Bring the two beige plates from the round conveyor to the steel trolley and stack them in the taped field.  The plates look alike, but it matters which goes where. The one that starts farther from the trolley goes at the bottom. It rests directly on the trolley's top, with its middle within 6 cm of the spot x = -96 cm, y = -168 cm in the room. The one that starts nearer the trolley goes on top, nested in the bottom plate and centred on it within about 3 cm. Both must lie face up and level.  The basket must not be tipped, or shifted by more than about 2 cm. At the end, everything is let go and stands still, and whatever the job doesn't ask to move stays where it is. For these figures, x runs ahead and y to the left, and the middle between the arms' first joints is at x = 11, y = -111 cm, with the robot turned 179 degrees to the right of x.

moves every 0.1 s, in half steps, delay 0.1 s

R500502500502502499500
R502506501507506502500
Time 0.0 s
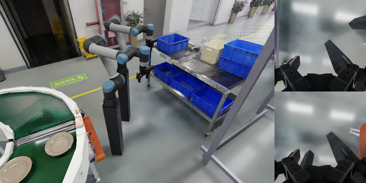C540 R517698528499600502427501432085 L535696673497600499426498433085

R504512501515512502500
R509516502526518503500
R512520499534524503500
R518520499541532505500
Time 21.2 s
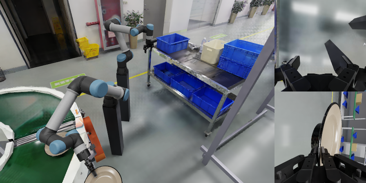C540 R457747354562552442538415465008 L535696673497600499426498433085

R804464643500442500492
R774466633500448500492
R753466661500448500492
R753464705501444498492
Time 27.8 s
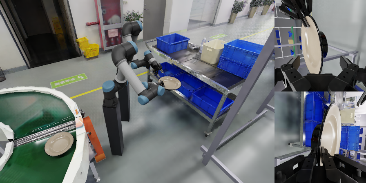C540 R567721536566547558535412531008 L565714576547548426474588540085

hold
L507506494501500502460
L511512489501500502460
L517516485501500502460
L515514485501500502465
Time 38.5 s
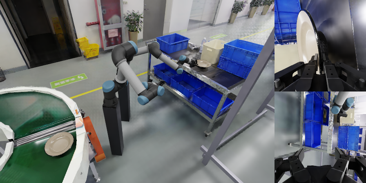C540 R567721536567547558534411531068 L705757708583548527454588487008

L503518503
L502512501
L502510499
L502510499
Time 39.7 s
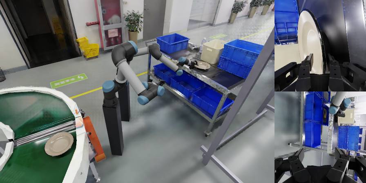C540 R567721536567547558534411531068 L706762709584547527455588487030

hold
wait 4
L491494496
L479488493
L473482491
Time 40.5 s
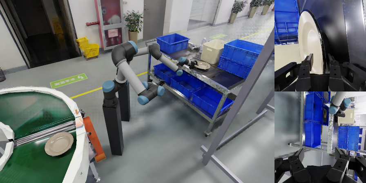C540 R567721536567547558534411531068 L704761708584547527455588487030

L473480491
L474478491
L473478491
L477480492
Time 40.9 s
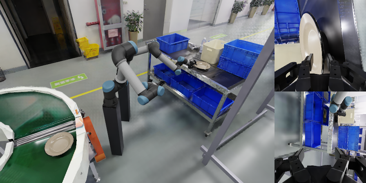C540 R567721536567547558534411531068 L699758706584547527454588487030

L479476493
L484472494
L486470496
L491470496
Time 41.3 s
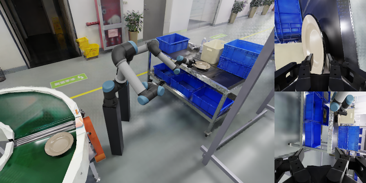C540 R567721536567547558534411531068 L696754705584547527454588487030

L493466498
L493462498
L493462498
L496472499
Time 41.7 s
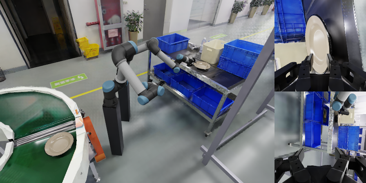C540 R567721536567547558534411531068 L695749705584547527455588487030

L498484501
L498494501
hold
hold
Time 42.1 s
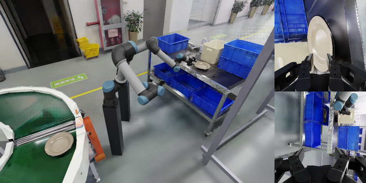C540 R567721536567547558534411531068 L694747705584547527455588487030

hold
hold
hold
hold
hold
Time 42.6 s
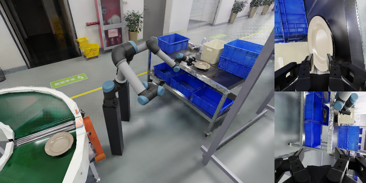C540 R567721536567547558534411531068 L694747705584547527455588487030

hold
L498496486500502500500
L490486443500510500500
L474472378501522502500
L451456312501534502500
L425444262499544502500
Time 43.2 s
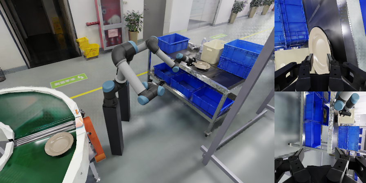C540 R567721536567547558534411531068 L690743687586548518453588492030

L391436225498552501500
L419456315498536501500
L394454308500540500500
L357448287500548500500
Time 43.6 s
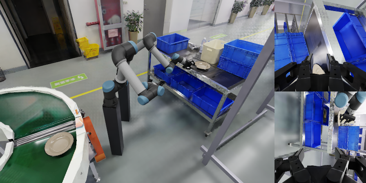C540 R567721536567547558534411531068 L675734650587548496452587503030

L370454310500544500500
L348452321500544500500
L312454320500550500500
L330460338500544500500
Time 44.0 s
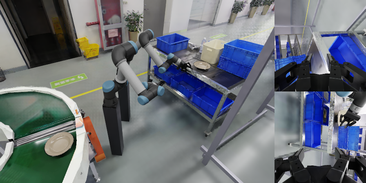C540 R567721536567547558534411531068 L650727618583549474454587515030

L322462363500546500500
L298466374500548500500
L317470389500544500500
L326474414498540499500
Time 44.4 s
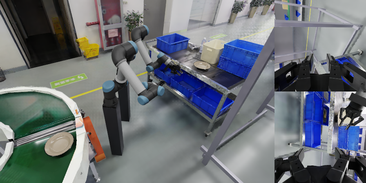C540 R567721536567547558534411531068 L609719589569549447461587530030

L320480430499540498500
L267478424499550498500
L307482450499542498500
L355488472500532500500
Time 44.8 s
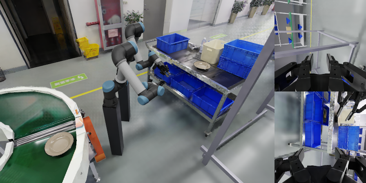C540 R567721536567547558534411531068 L576715578554548431471588538030

L411494486500520500500
L461498494500510500500
L491502496
hold
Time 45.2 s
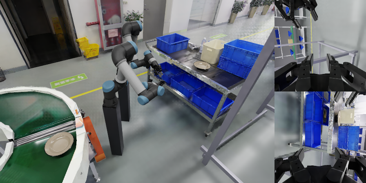C540 R567721536567547558534411531068 L565714576547548426474588540030

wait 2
R500500494
R502502477498504501500
R501506452498508501500
R499510423498514501500
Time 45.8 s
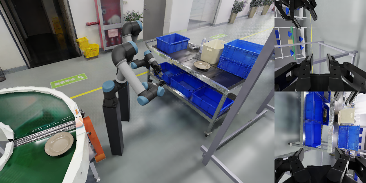C540 R567722534567547557535412531068 L565715576547548426474588540030

R495512395499520502500
R488516370499524502500
R480518348497528503500
R466522329497532503500
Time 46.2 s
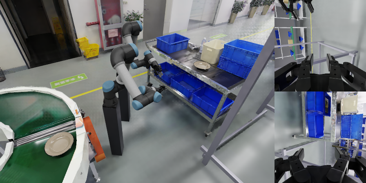C540 R565725511574548547541413527068 L565715576547548426474588540030

R451524312497536503500
R431530299497540503500
R412532290497542503500
R387532284497544505500
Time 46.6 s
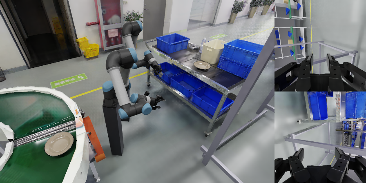C540 R556729481581550530547414519068 L565715576547548426474588540030

R363534285499546504500
R335536291500548506500
R311538302500550506500
R288538315500550506500
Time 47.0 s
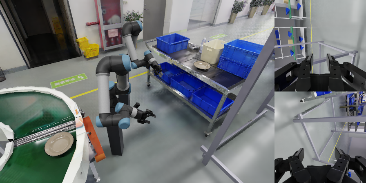C540 R526736439584554501554416503068 L565715576547548426474588540030

R267540335499550504500
R248542357499552504500
R233542384502552506500
R222542412502552506500
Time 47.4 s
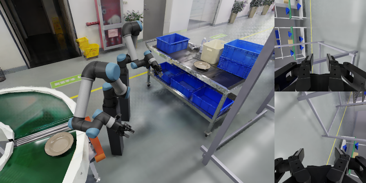C540 R482743411579556475554417485068 L565715576547548426474588540030

R217540440504552505500
R215540470501552504500
R219540498503550503500
R227540525502548501500
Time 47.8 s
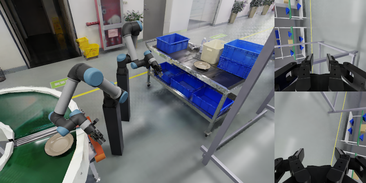C540 R431750404565559452548419467068 L565715576547548426474588540030

R239540548502546501500
R256538569502546501500
R273536587502544501500
R293532600502542501500
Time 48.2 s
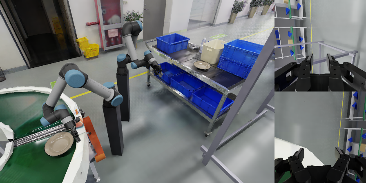C540 R386757415548560436537420453068 L565715576547548426474588540030

R314532608502538501500
R338530612502534501500
R359528612502532499500
R381522608502528499500
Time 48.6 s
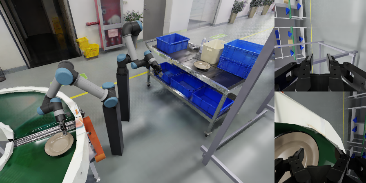C540 R355762435533561428526421445068 L565715576547548426474588540030

R401520599502524499500
R421518587500520500500
R439516571500516500500
R457510554500512500500
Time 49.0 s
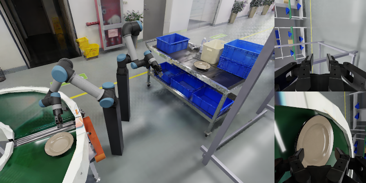C540 R341765450523561425518421441068 L565715576547548426474588540030

R476506532500508500500
R489502513
R497502503
hold
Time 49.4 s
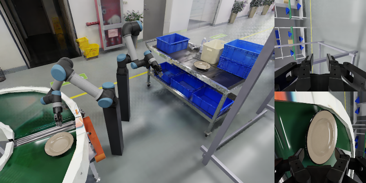C540 R336766455520561423515421441068 L565715576547548426474588540030

hold
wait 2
R501512498498500499464
R500522494493500498464
R502532491489500497466
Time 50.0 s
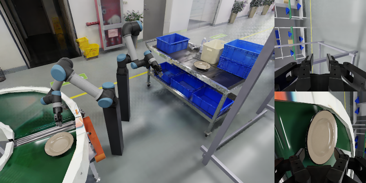C540 R336768455520560423515420442050 L565715576547548426474588540030

R500532492489500497481
R501528496491500498500
R500526494491500498500
R500528494489500499500
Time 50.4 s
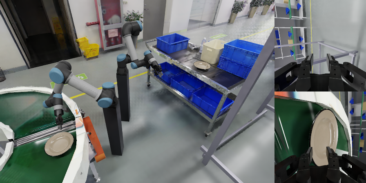C540 R337773454521555419514416447032 L565715576547548426474588540030

R500532492489500497500
R500530494489500497500
R500526494491500496500
R501516498494500500500
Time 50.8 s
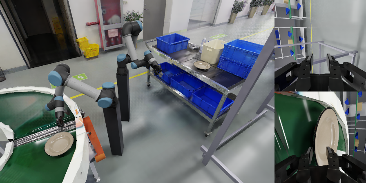C540 R337779452522549415512413453032 L565715576547548426474588540030

R502512493
R503508489
R503510482
R503510482
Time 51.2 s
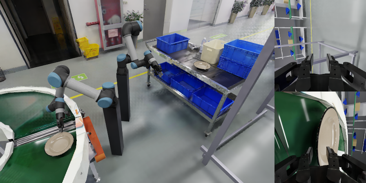C540 R337781451522548415512412454032 L565715576547548426474588540030

R504510484
R504508486
R503506489
R503506489
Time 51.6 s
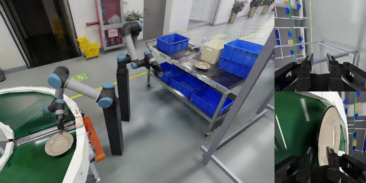C540 R338782448522548415512412454032 L565715576547548426474588540030

R503506489
R503506489
R504506491
R502504491
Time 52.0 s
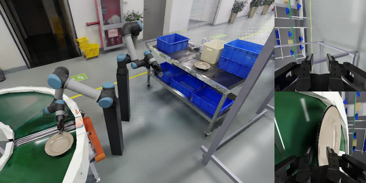C540 R338783447522548415512412454032 L565715576547548426474588540030

R502504491
R502504491
R504504493
R503502495
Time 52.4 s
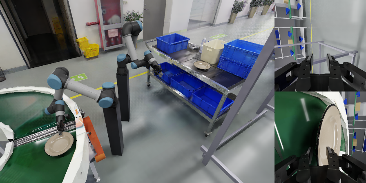C540 R338784446522548415512412454032 L565715576547548426474588540030

R503502495
R503502495
R504504493
R502504493
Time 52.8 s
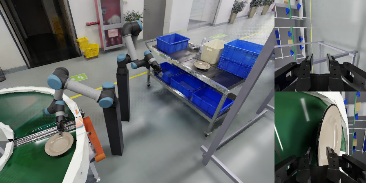C540 R339784445522548415512412454032 L565715576547548426474588540030

R502504493
R502502493
R504502493
R502502493
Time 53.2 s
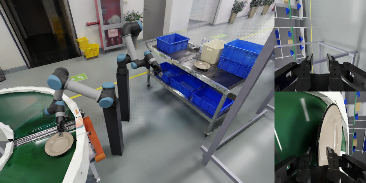C540 R339785444522548415512412454032 L565715576547548426474588540030

R503502495500500500468
R501502496500500500468
R501500498500500500470
R501500498500500500486
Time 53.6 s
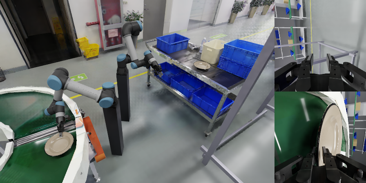C540 R339785444522548415512412454009 L565715576547548426474588540030

R501500498500498500491
R501500498500498500491
R502500499500500500491
hold
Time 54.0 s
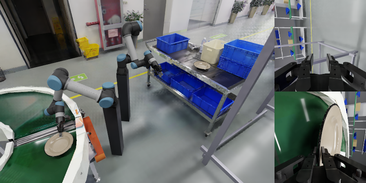C540 R339785444522548415512412454009 L565715576547548426474588540030

hold
hold
hold
hold
